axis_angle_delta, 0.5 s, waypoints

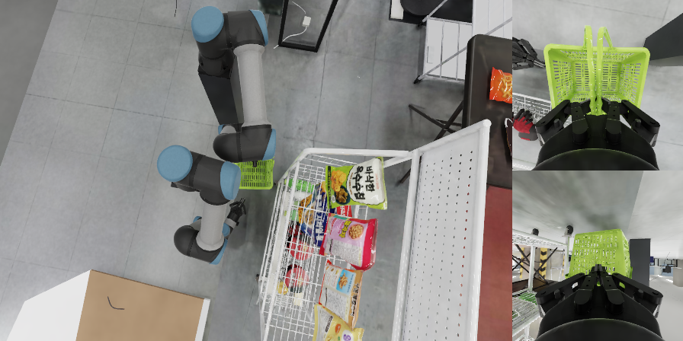R 177 -297 189, 30 92 -26, -95 29 -5, 1. L 213 -38 357, -1 -5 -100, -19 98 -4, 0. Camera 279 -356 1875, -3 16 -99, 99 17 0

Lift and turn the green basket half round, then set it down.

right position: 0.0 -0.6 0.0; rotation: -0.67 0.11 -0.73 0.8; gripper: 0.0
left position: 0.4 -0.5 -0.1; rotation: -0.67 -0.11 -0.73 5.1; gripper: 0.0
